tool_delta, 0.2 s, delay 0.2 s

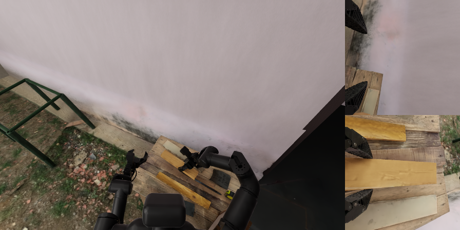R 88 1153 573, -42 86 27, 59 4 81, 63. L -236 1078 669, 16 28 95, 98 1 -17, 95. Camera 1232, 1 71 70, 100 -2 0

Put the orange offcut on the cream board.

R507550510497500499459
